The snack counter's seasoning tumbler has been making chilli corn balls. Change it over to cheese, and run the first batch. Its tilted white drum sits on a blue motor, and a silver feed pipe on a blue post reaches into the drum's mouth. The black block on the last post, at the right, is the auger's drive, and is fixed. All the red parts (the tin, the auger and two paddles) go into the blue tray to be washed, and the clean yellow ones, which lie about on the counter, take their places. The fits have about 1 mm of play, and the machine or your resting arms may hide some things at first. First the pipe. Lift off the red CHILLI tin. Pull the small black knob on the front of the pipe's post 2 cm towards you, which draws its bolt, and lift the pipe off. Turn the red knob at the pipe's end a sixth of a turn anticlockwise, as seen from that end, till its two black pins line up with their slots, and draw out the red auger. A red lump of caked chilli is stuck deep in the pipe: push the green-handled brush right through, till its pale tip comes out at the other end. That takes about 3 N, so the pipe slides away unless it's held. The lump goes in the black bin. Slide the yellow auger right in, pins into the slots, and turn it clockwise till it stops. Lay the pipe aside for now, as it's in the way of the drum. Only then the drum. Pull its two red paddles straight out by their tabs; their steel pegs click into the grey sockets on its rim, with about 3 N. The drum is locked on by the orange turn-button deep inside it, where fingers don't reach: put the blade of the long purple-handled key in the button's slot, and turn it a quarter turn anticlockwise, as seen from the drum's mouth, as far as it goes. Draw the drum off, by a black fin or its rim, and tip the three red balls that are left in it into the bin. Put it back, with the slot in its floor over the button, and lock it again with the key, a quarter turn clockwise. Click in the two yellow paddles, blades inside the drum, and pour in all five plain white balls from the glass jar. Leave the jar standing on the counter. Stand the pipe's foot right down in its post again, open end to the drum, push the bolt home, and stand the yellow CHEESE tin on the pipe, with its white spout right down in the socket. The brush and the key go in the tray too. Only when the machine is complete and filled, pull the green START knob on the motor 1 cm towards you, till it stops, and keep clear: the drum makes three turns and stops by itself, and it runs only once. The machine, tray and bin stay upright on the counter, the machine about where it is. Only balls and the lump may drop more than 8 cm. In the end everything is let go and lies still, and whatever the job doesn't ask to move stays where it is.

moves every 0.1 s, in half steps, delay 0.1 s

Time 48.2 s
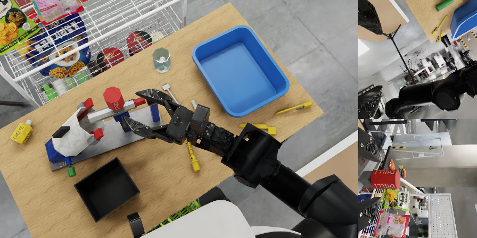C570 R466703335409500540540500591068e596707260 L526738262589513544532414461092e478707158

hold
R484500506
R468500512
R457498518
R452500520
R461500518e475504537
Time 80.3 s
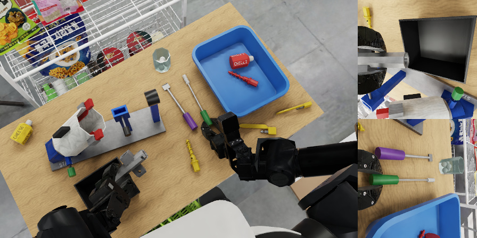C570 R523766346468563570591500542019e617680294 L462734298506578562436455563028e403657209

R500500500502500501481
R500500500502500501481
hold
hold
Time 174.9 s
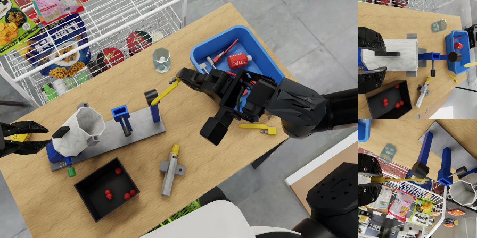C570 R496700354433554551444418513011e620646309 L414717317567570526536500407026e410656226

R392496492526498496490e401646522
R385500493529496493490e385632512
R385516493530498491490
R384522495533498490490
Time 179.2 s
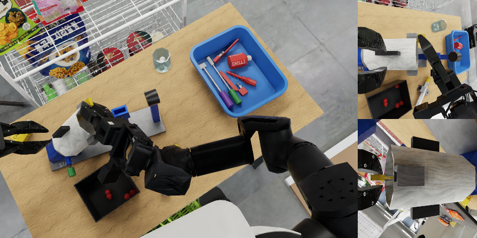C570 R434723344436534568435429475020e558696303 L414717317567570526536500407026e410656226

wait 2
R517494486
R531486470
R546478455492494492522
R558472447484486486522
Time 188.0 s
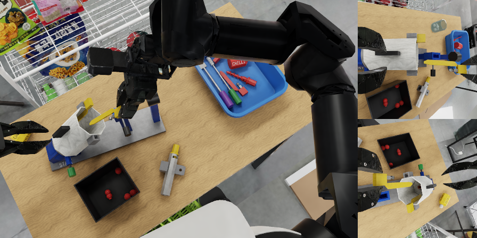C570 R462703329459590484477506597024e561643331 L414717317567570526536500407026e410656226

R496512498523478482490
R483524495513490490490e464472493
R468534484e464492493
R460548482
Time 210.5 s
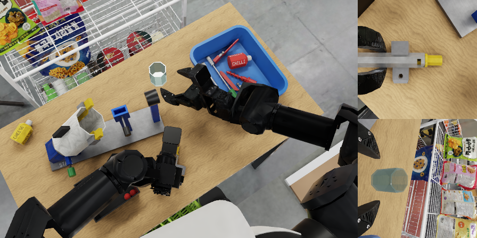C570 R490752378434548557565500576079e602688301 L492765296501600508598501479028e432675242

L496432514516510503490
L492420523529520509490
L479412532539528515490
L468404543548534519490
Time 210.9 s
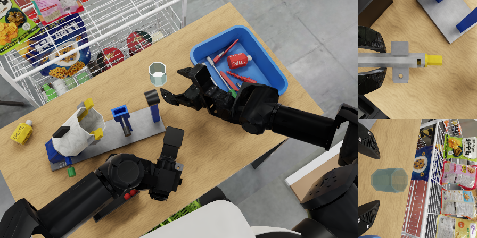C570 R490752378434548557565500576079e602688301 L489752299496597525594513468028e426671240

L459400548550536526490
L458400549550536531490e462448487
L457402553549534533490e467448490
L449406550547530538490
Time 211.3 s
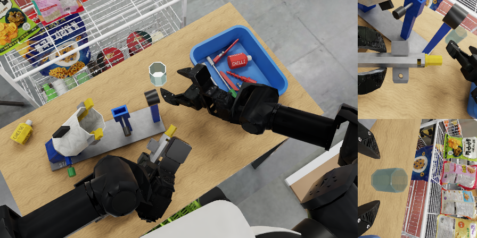C570 R490752378434548557565500576079e602688301 L478732309487579560577546456028e419662236

L449408552546528540490
L450410552545526542490
L447416555545522546490
L446420557544520548490
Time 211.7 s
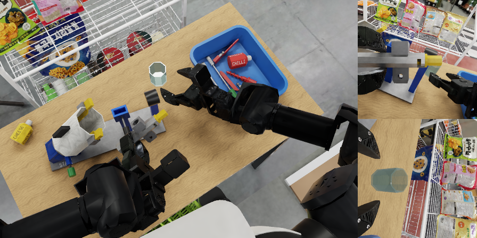C570 R490752378434548557565500576079e602688301 L468716319480553582552577463028e415656234

L442434557540514548490
L436444559540510548490e497494497
L445472554533508543490e504510502
L455498543526504536490
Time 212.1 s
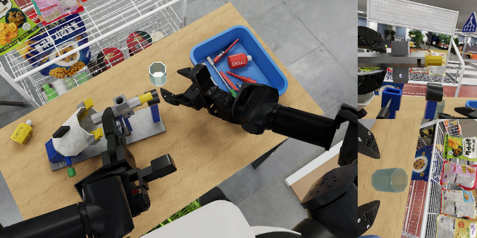C570 R490752378434548557565500576079e602688301 L453703333475514596514598489028e414654234

L475520526519502526490
L491530516513502519490
L502538505506502507490
L505534502e510538493
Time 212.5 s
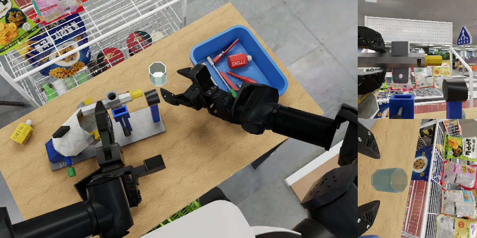C570 R490752378434548557565500576079e602688301 L449709337474501597500600498028e416658235

L508516501e505528493
L504502500
L502490505
L502490505
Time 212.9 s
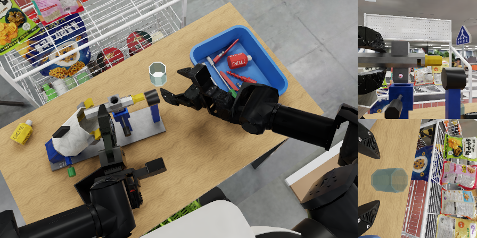C570 R490752378434548557565500576079e602688301 L449712336475502597500600498028e417662235

L503490503
L503490503
L503490503
L503490503
L505490504
L505490504
L504494502
L504494502
L504494502
L505494502
L505494502
L504494502
L504494502
L503496503
L503496503
L501496503
L502496501
L504496502
L502496501
L502496501
L502496501
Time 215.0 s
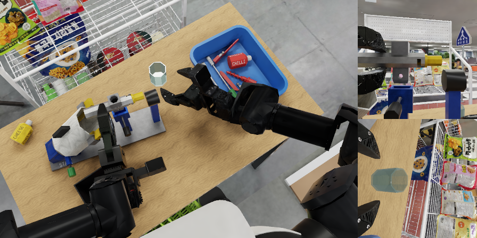C570 R490752378434548557565500576079e602688301 L449711337475501597500600499028e417662234

L501496503
L501496503
L502498501
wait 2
L502508501
L502516501
L503522499
L504524500
L504524500
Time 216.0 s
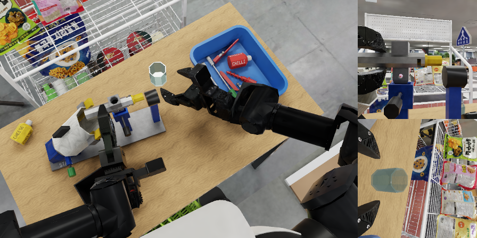C570 R490752378434548557565500576079e602688301 L449714337475501597500600499028e418664234

L503524499e506524492
L503524499e506526492
L501526498
L500522500
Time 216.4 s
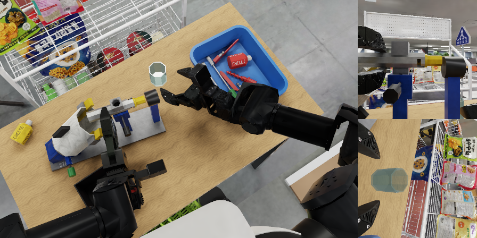C570 R490752378434548557565500576079e602688301 L450719337475501597500600499028e419667233

L502522501
L502516501
L501508498
L501504498
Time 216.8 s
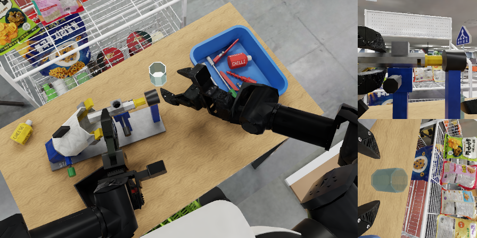C570 R490752378434548557565500576079e602688301 L450721337475500597500600500028e419669233

L503504499
L503504499
L501504498
L501504498
L503504499
L503504499
L501504498
L501504498
L503504499
L503504499
L501504498498500499516
L501504498498500499516
L502504501498500499514
L500504500498498499506
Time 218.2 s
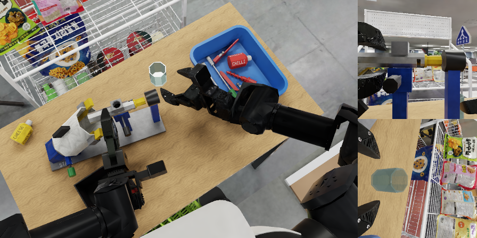C570 R490752378434548557565500576079e602688301 L450721337475501597501600499041e419669233

L500504500
L503504499
L503506499
L503504499
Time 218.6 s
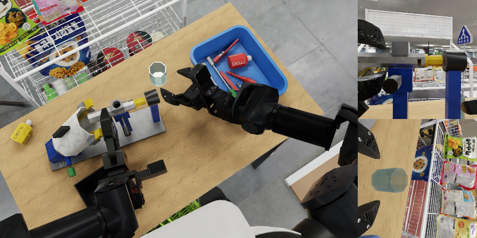C570 R490752378434548557565500576079e602688301 L449721337474501597501600499042e419669233

L508504477
L513504456
L520508435496504498495
L524506427496506498495
L528484438496514498500e468496453
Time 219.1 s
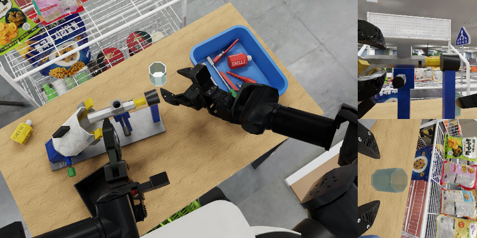C570 R490752378434548557565500576079e602688301 L452720328475500597501600500040e417669229

L533460451496522498500e460468456
L526444461498522499500
L525444467498520499500
L521470472500516500500
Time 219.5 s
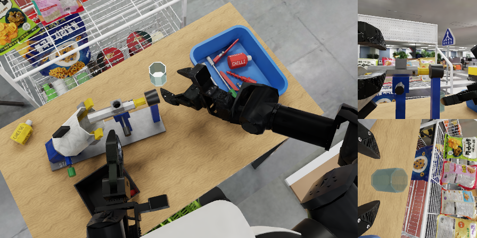C570 R490752378434548557565500576079e602688301 L458711318489502599501600498038e410663222

L518496473500514500500
L512542479497516501500
L508568486499518502500
L499588493498520504500
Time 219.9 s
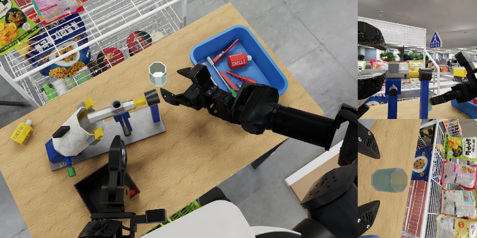C570 R490752378434548557565500576079e602688301 L462712314501500600502600500038e407658221

L501590498498522504500
L497570503498516505500e506518501
L498550504498512504500e505518498
L499526502
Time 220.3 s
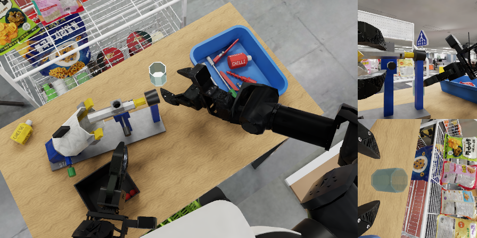C570 R490752378434548557565500576079e602688301 L463726315516500599500600500038e408660222

L498514499
L503506497
L503506497
L503506499
L503506499
L503506499
L503506499
L503506499
L501506498
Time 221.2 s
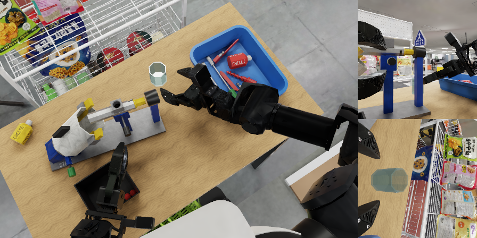C570 R490752378434548557565500576079e602688301 L462728315516500599500600500038e409661222

L501504498
hold
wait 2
L502502514
L504502530
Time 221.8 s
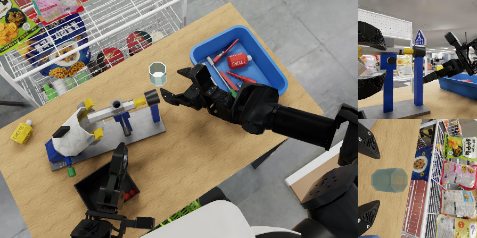C570 R490752378434548557565500576079e602688301 L462729315516501599500600499038e409661223

L507496544
L509496548
L507496538
L505496528
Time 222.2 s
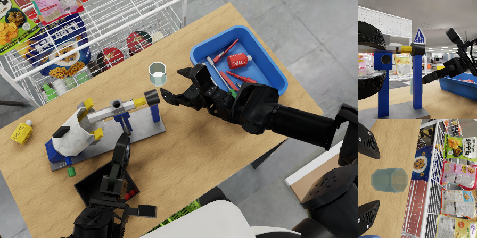C570 R490752378434548557565500576079e602688301 L464729324517501599500600499038e411661226

L502498516500500500462
L501496507500500500462
L498498504500500500473
L499500502500500500483
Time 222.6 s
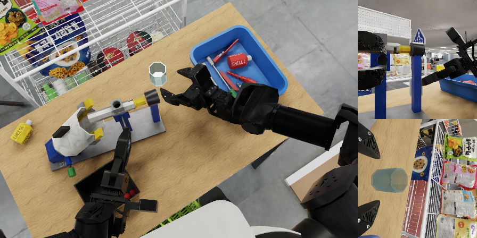C570 R490752378434548557565500576079e602688301 L464728326517501599500600499018e412662228

L499500502500500500483
L499500502500498500483
hold
hold
hold
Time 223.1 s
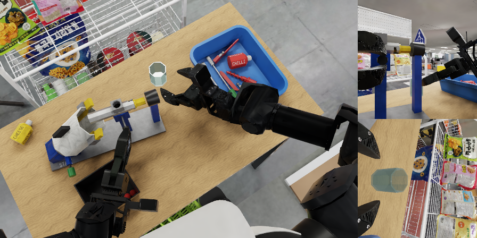C570 R490752378434548557565500576079e602688301 L464728326516501599500600499018e412662228

hold
L495500511
L491500520
L489500526
L489500526
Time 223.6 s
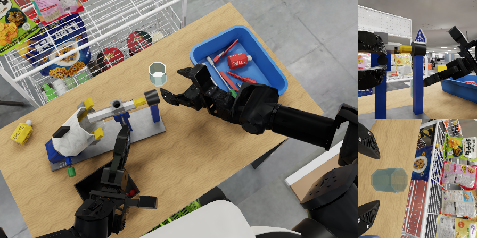C570 R490752378434548557565500576079e602688301 L463728328516501599500600499018e413662228

L494498515
L498498505
L498500505
L498500505
L498500505
L498500505
L498500505
L498500505
L498500505
L498500505
L498500505
L498498505
L498500505
L498500505500500500518
L498500505500500500518
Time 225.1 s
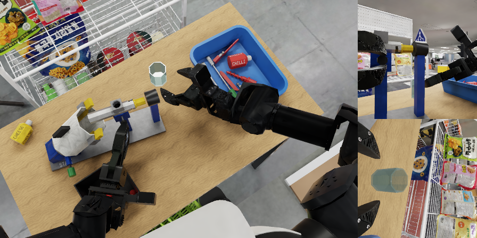C570 R490752378434548557565500576079e602688301 L463728330516501599500600499019e413662229

L497498503502500501515
L500496500502502501506
hold
hold
